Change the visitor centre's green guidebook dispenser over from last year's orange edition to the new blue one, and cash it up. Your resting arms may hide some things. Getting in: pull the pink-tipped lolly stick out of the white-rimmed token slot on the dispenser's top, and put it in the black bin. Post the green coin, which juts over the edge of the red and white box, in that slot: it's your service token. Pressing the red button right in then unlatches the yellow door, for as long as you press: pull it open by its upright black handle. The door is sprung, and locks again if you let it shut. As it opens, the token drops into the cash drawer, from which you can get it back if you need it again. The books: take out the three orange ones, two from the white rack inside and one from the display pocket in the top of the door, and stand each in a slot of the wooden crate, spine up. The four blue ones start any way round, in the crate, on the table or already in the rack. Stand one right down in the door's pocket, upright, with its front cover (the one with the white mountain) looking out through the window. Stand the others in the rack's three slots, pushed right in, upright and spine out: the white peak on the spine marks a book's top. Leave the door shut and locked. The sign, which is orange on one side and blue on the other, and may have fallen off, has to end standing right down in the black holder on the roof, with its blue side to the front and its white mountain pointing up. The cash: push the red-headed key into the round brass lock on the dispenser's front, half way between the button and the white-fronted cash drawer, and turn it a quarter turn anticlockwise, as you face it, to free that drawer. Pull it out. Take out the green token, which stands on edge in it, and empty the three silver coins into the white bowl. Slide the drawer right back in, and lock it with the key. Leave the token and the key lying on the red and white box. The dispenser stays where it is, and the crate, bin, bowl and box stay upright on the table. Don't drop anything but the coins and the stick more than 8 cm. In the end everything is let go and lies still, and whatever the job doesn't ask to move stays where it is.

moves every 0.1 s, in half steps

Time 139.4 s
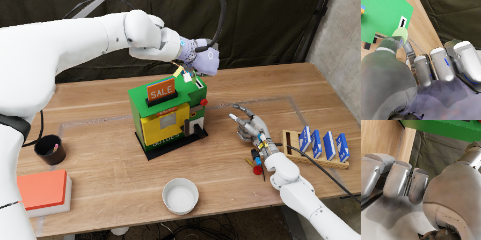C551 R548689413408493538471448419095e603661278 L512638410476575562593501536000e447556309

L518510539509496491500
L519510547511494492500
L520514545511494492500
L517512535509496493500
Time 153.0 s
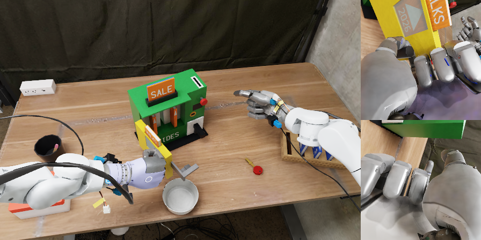C551 R549664415405516528470425442023e623645287 L476679358502549587600501497000e405570280

L442496485500514498500e470518447
L459496490500510498500e471526451
L468496495500508498500
L472496498498510498500
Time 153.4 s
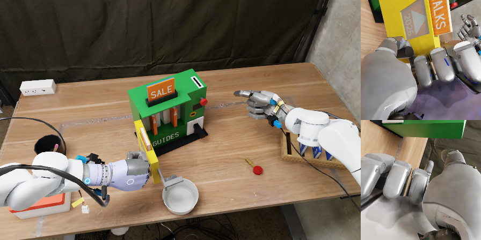C551 R549664415405516528470424442023e623645287 L468678357508549587600500491000e401572274

L500500500500500500500
L500500500
L492502501
L492506501
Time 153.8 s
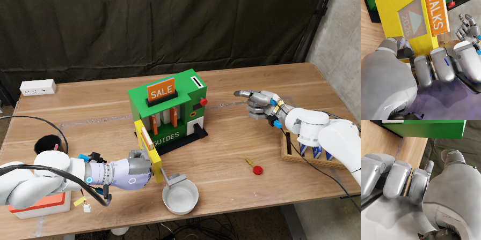C551 R549664415405516528470424442023e623645287 L470678357508548587600500491000e401572274

L492506501
L482506497
L470506496
L462508494498500500500e483526465
L464510495498502500500e481534463
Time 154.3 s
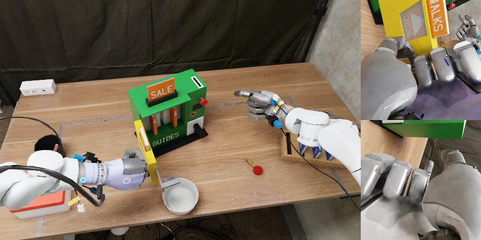C551 R549664415405516528470424442023e623645287 L466677357509548587599500490000e400574271

L474510496
L478510497498502502500
L476510496
L474512496498502502500e490530474
